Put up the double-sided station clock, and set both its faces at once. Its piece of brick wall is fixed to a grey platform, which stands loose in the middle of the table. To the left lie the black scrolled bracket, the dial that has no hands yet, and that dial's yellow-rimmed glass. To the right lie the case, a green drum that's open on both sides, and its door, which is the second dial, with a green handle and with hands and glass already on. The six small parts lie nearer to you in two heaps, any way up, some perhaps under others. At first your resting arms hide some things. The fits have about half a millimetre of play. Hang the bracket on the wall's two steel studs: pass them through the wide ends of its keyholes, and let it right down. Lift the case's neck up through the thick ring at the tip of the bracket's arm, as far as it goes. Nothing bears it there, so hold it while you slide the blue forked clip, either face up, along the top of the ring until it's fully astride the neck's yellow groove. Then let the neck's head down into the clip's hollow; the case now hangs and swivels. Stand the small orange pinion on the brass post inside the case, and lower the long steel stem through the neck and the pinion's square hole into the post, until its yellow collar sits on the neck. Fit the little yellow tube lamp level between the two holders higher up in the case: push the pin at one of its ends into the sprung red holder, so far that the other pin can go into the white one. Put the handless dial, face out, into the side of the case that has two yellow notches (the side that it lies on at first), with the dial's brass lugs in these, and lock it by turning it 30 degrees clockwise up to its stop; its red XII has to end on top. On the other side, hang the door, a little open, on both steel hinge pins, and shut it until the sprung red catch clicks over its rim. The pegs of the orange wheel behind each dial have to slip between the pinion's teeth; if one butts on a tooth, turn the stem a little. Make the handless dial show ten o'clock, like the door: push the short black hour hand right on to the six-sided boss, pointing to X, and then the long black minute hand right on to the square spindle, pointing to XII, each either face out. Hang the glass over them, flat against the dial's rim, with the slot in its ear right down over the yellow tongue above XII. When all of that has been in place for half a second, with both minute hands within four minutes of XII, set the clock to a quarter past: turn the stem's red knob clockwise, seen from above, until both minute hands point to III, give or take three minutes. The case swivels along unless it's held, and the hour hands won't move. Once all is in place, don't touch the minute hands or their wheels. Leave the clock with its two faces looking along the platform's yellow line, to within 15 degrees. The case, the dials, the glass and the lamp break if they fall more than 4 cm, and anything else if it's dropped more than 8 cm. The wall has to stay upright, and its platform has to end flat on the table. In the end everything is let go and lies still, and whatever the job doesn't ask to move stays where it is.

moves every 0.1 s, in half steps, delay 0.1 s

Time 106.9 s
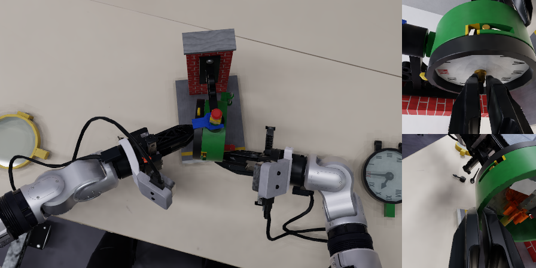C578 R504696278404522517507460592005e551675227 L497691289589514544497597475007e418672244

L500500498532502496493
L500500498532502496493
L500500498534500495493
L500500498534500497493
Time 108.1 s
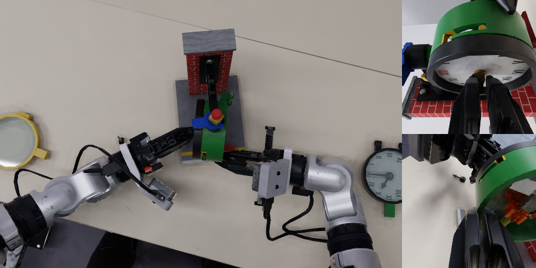C578 R504696278404522517507461592005e551675227 L497691289589497545499600508007e420676243

R500500500500500500513
R500500500500500500509
R505500503
R505500503
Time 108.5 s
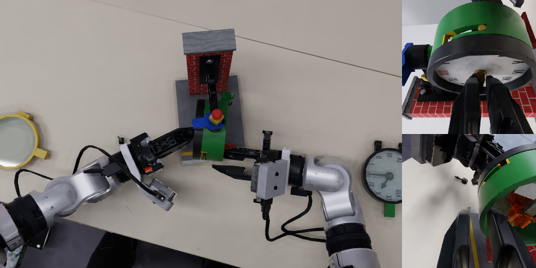C578 R503696277404522515506461592016e551675227 L497691289589496545500600509007e420676243

R505500503
R515498501
R522494500
R545490491506504489500
R564488483512506477500
R576492472525508452500
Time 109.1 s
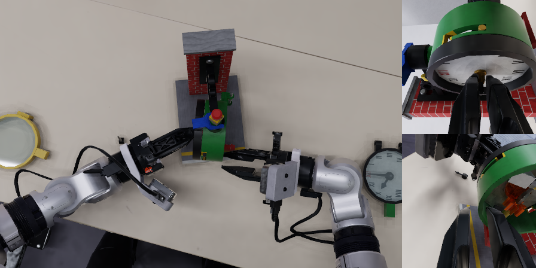C578 R509696276405526517505459591016e554673225 L497691289589496545500600509007e420676243

R573496467536508434500
R578502464539504421514
R577504468541502418514
R586508472542496416509
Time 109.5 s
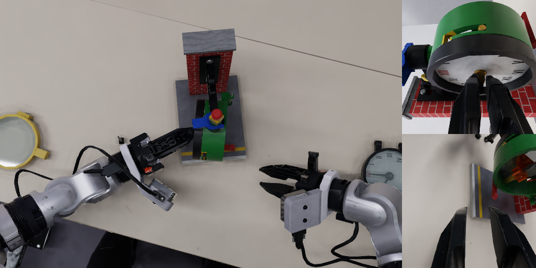C578 R524696270422556529490444582025e564661213 L497691289589496545500600509007e420676243

R593512475542494414500
R600512480540486414500
R606514481540482414500
R609512484540474414500
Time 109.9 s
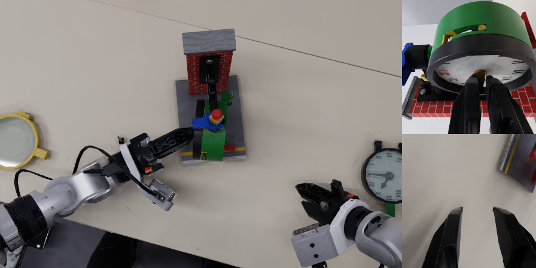C578 R542700262460582541453443567030e567646202 L497691289589496545500600509007e420676243

R612512488538468415500e492464461
R609502496540458416500e491498457
R614500497538454417500
R616502489534448414500
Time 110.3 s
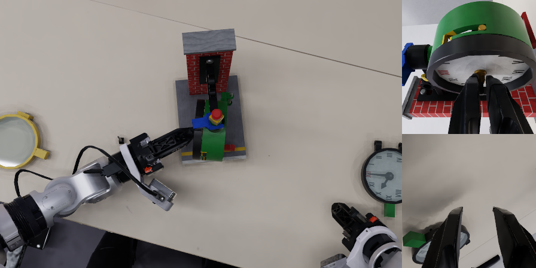C578 R560704257488585552419462544030e565641195 L497691289589496545500600509007e420676243

R613502483528446417500
R594502481521452433500
R576500483516460446500
R545498491508476468500
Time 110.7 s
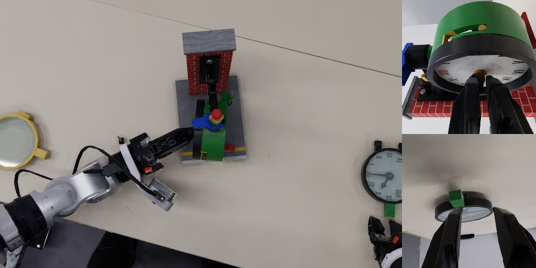C578 R573705255503578562402490517030e564643189 L497691289589496545500600509007e420676243

R525500493502490481500e500490500
R513502491498498492500
R511502494
R509502494
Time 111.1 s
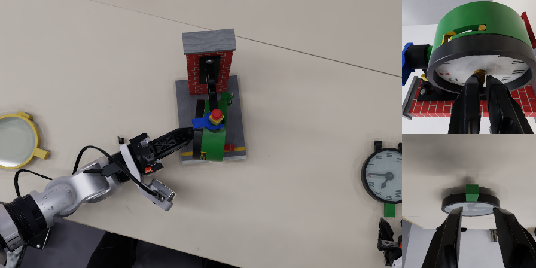C578 R576705254505576565400499509030e563642188 L497691289589496545500600509007e420676243

R509504494
R507502494
R505502495
hold
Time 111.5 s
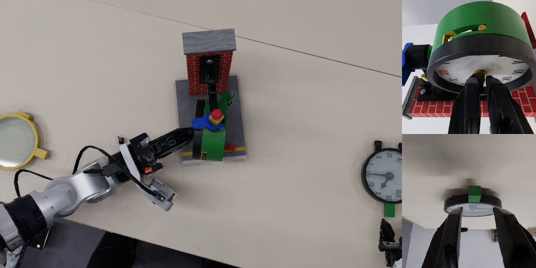C578 R577705254506576564400500510030e563642188 L497691289589496545500600509007e420676243

hold
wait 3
R504510507
R503520516
R503528516
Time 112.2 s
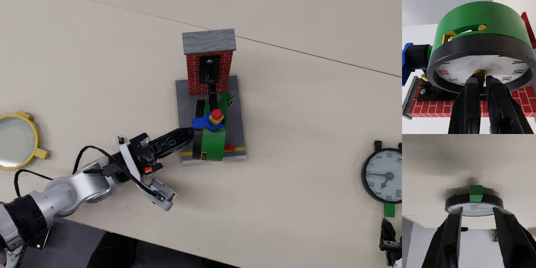C578 R578705256506575566400500509030e564642190 L497691289589496545500600509007e420676243

R502526502e507496525
R502524498e507492523
R500520502
R499520504
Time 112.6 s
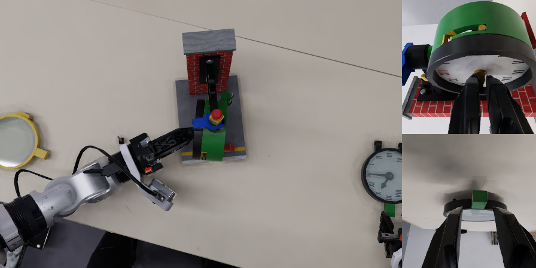C578 R578708257507576565400502508030e565643193 L497691289589496545500600509007e420676243

R498520502
R500520502
R500518502e503504516
R500514500e503498514
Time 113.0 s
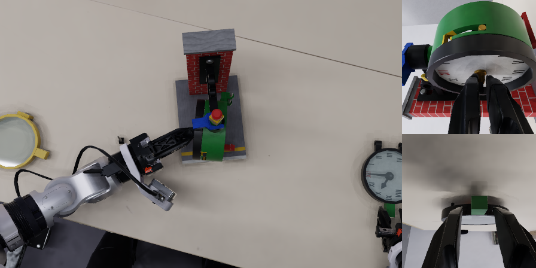C578 R578711259506576565400500509030e565645194 L497691289589496545500600509007e420676243

R499510496
R497506496
hold
hold
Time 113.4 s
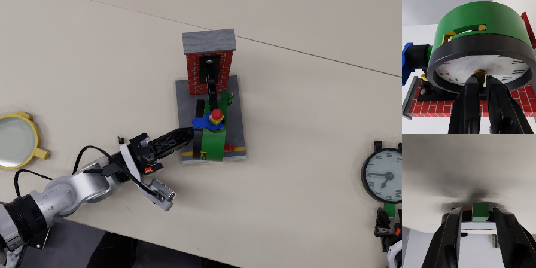C578 R578712259506576564400501509030e566645196 L497691289589496545500600509007e420676243

hold
hold
hold
R500498502500500500470
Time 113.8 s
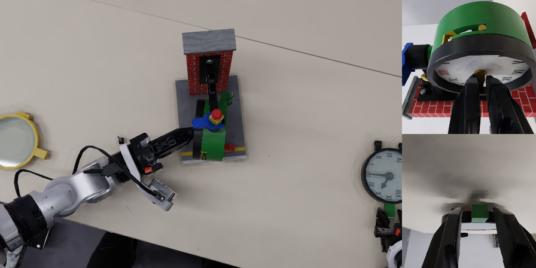C578 R578712259506576564400500510030e566645196 L497691289589496545500600509007e420676243

R500498500500500500470
R500500500500500498483
R500500500500500500487
R500500500500500500487
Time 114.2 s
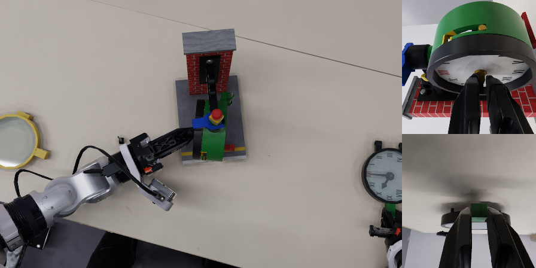C578 R578712259507576564400500510014e566645196 L497691289589496545500600509007e420676243

R500500500500500500487
R498490500
R498478500
R498460502
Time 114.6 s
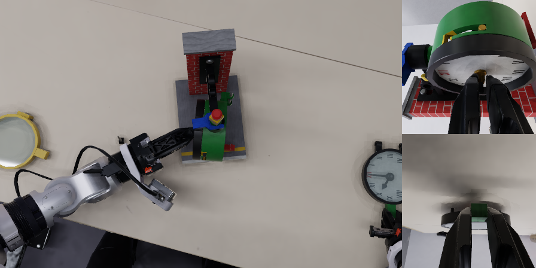C578 R578712258507577563400501510014e566644196 L497691289589496545500600509007e420676243

R498446511
R497456517506500501490
R495468526511500502490e497474517
R496482521511500502490e500490510
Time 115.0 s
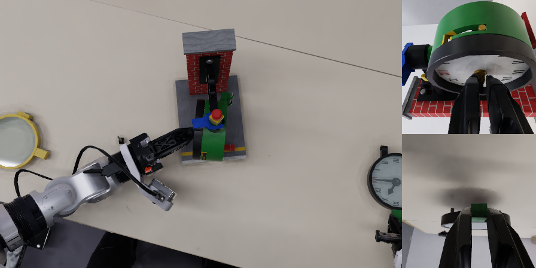C578 R579706257508579561401502510014e565636198 L497691289589496545500600509007e420676243

R500492508
hold
hold
hold
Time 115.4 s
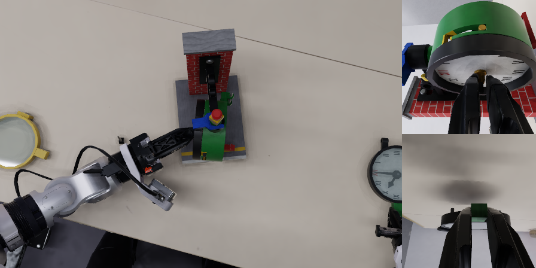C578 R578705259507577564400501510014e565634199 L497691289589496545500600509007e420676243

hold
hold
R497498495497502517490
R491494487495504534490
R464494493494506562490
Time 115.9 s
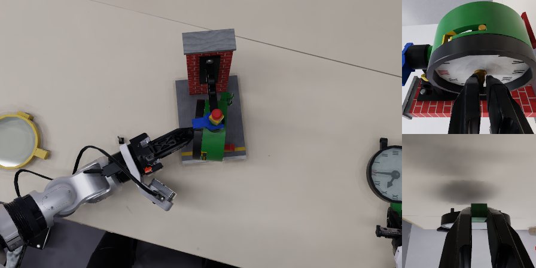C578 R577705257501578562401493511014e565635199 L497691289589496545500600509007e420676243

R434494505497504584490
R404498511495498597490
R387516496486494603490
R372506501485482599490
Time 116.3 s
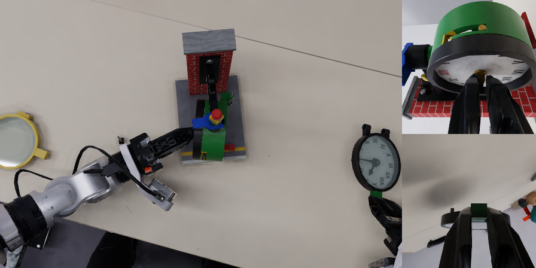C578 R562701264460564566419442508014e566643202 L497691289589496545500600509007e420676243

R368488514489476596490
R370466522492470593490
R373452526492466593490
R383442526491464587490
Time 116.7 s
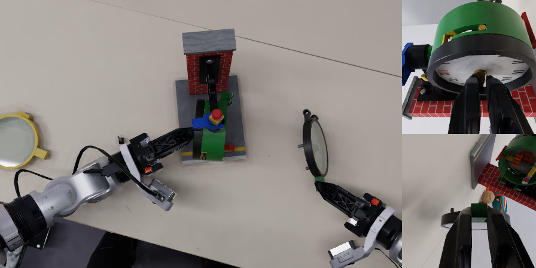C578 R542696269426535557457410499014e566656208 L497691289589496545500600509007e420676243

R391436524490462582490
R417458513490474553490
R438480504493484528490
R461492500496494509490
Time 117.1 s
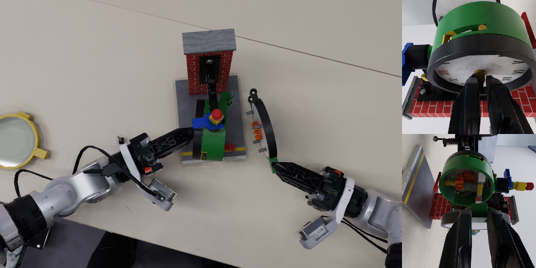C578 R524688274409502542497400498014e561664221 L497691289589496545500600509007e420676243

R466488503501496506490
R480488502
R486486501503498504490
R492486502
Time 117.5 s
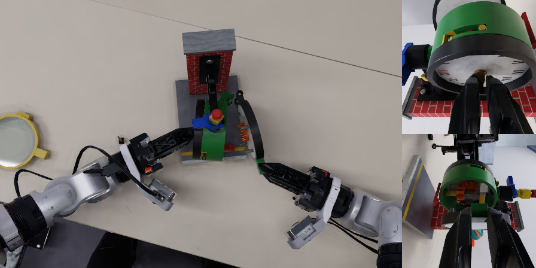C578 R520688274409501541499400500014e561666220 L497691289589496545500600509007e420676243

R494486499
R496488501
R496488501
R496490501
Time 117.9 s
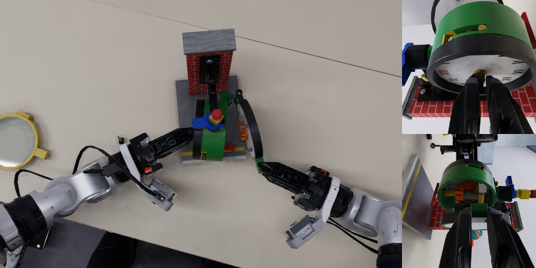C578 R520688274409501541499400500014e561666220 L497691289589496545500600509007e420676243

R496492501
R498494500
hold
hold
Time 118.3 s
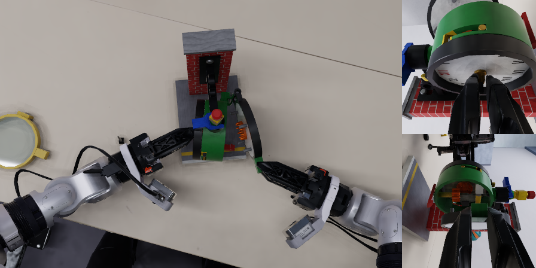C578 R519687274408499540500400499014e561666220 L497691289589496545500600509007e420676243

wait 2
R496502501
R492502502
R490504502500498500490
R488506502
R492506502
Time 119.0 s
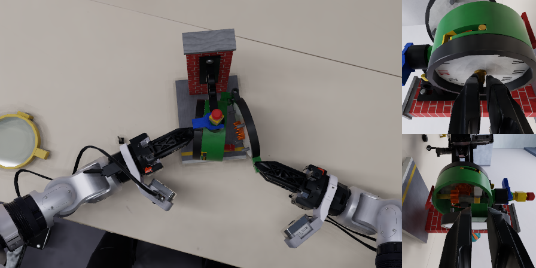C578 R518686275408499539501400499014e561666221 L497691289589496545500600509007e420676243

R496510501
R498508500
R498508500
R498508500
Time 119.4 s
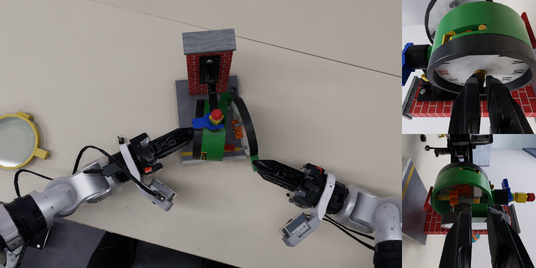C578 R518686275408498539501400499014e560667221 L497691289589496545500600509007e420676243

R498508500
R500506498
R500504498
hold
hold
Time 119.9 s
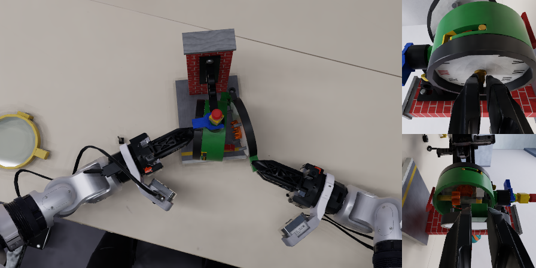C578 R517687275408499539500400499014e560667221 L497691289589496545500600509007e420676243

hold
R500504500
R500508500
R500510500
R500510502502500502490
R502508502
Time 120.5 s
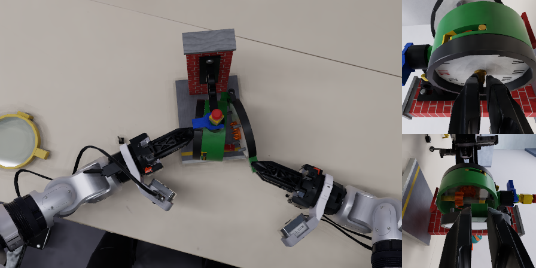C578 R517688275408499539500400499014e560667221 L497691289589496545500600509007e420676243

R502510502
R500504502
hold
hold
